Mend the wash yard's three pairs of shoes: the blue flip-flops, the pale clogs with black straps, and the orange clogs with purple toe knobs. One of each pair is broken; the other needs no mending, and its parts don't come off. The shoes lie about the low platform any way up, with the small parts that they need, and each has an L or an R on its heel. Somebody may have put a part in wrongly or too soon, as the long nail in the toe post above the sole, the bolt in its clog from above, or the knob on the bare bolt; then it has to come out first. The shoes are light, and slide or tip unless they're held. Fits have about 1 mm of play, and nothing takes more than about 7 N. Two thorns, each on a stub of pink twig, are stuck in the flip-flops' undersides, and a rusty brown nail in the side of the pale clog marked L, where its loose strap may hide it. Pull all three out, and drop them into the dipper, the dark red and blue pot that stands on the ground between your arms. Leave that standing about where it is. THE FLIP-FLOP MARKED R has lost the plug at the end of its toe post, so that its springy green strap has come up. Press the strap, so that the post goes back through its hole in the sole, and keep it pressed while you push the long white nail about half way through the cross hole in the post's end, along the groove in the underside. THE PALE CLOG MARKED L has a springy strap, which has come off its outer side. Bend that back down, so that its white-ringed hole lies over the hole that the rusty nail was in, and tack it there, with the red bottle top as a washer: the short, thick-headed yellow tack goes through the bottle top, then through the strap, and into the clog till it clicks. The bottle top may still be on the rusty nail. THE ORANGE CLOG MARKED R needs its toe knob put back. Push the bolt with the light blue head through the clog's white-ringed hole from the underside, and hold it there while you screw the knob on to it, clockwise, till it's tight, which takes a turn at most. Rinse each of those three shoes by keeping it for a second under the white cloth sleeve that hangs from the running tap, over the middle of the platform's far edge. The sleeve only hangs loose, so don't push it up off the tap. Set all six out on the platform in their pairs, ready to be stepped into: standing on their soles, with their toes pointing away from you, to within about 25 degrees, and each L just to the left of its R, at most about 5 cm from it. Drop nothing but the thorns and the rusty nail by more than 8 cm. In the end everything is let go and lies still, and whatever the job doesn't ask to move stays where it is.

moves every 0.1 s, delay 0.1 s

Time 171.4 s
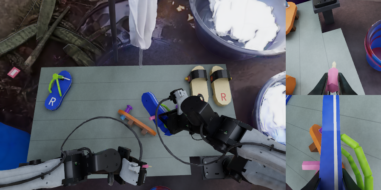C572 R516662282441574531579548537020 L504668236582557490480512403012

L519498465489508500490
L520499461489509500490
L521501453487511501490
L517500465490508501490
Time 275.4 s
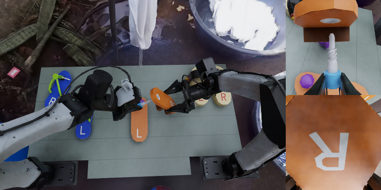C572 R520666295408531475520481404070 L498659290583556507520482404017

L500507500
L500507499
L499508499
L499507499
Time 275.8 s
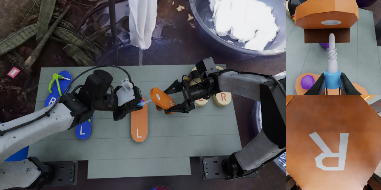C572 R520666295408531475520481404070 L499659291583555508521483404017

L499506499
L499504499
L499503499
L499502499
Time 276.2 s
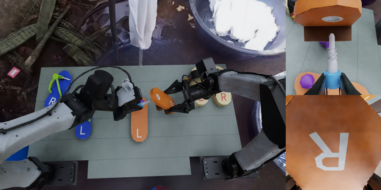C572 R520666295408531475520481404070 L499660291582556508521482404017

L499502499
L499502499
L499502499
L499502498
L499502499
L499501499
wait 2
L501498501
L504495503
L506493503
L509490504502501500490
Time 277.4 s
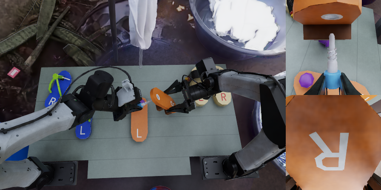C572 R520666295408531475520481404070 L498661290582557507521481404017

L509487506
L508487507503500498490
L506489507502500498490
L505490506
